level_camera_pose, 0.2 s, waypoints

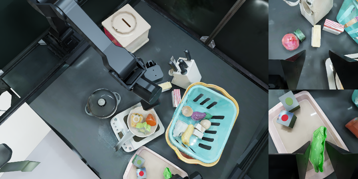R 140 705 -173, -27 89 37, 88 8 47, 30. L 69 647 174, 46 88 9, 35 -8 -93, 53. Camera 735, 1 97 24, 100 -1 0
R535676207473589537588508547030 L517662293546588509535492407053

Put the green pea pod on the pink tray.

R535676207473589537588508547000 L518662293546588509535491407053
